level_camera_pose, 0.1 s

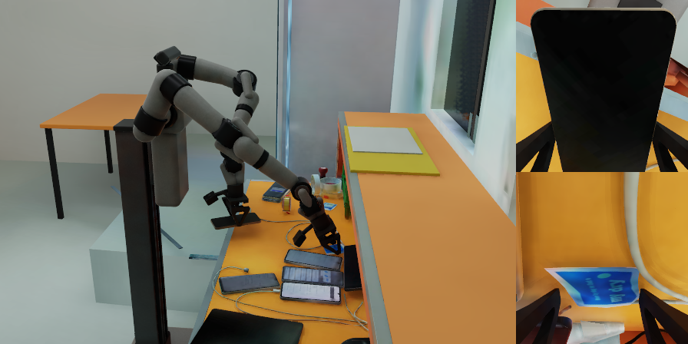R 255 814 1518, 50 86 5, -8 -1 100, 65. L -77 773 1643, 1 100 0, -32 0 95, 78. Camera 828, 0 34 94, 100 0 0
R564704629550586505492499600065 L481693661501600500468500595078

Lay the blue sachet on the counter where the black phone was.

R564704629550587505492500600060 L481693661501600500468500595036
